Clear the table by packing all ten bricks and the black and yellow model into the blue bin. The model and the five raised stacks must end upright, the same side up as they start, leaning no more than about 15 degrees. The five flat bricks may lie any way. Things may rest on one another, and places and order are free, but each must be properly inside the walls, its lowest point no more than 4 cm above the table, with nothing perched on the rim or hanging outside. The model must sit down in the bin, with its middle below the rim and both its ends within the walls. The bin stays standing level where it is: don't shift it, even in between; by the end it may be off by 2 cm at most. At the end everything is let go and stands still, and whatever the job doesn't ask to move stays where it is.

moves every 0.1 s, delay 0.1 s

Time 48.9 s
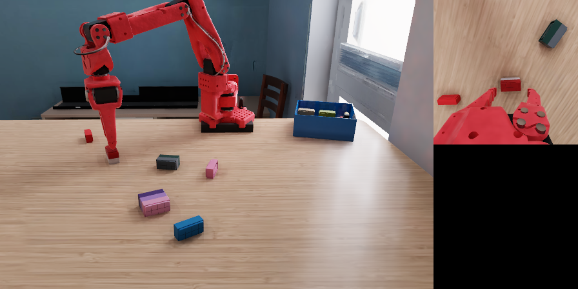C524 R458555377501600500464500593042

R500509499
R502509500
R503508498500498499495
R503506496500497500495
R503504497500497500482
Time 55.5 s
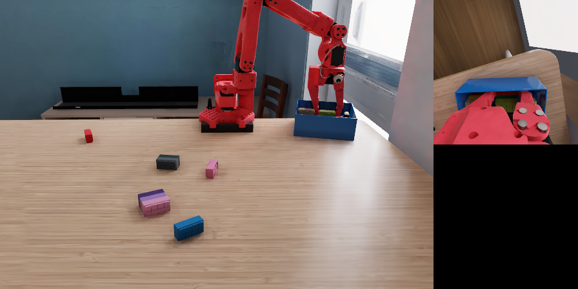C524 R556558418502600500404501529031

R499502500
R499502500
hold
R499502500
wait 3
R500499501500500499514
R500497501500500498505
R500490500
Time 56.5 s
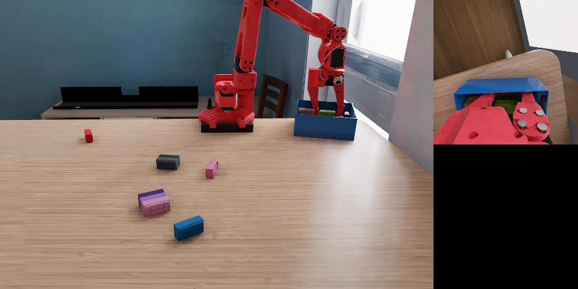C524 R556559418501600500404501529036

R501483500500500499500
R501474500
R504466501
R505476493500501497500
R506487485500503498500
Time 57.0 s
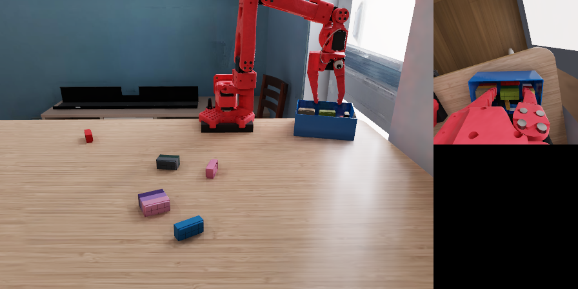C524 R555551417499600500404499529036

R507493470500507499500
R509495459500509498500
R505497448500512498500
R500497442499513497500
R491497439499514497500
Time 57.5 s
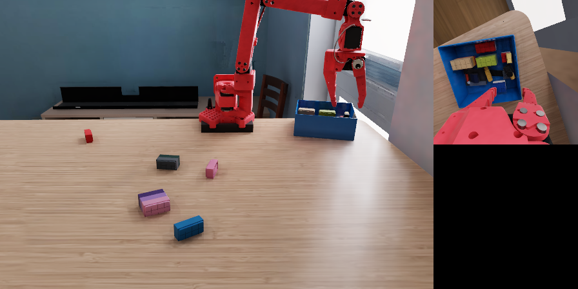C524 R558548398502600500410502543036

R485496439499514498500
R477496441498514498500
R471497442498513498500
R463497445498514499505
R456497448497514499505
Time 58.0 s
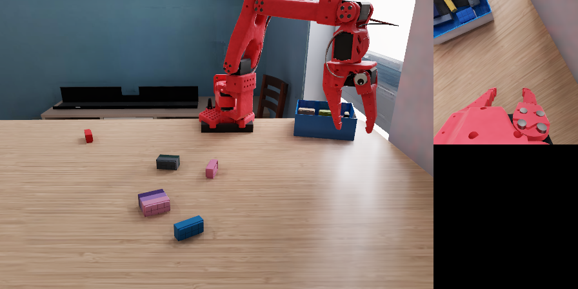C524 R548548368504600497422505563036

R448496454497514499505
R442497458497514500500
R436497466497514500500
R432497472497514501500
R428500481497514501500
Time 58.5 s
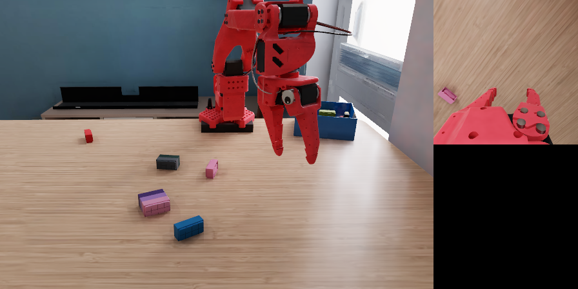C524 R519549346502600492439507579041

R425503487497514502500
R430510495497512502500
R438517501497510502500
R458514503499508501500
R474510505500505501500
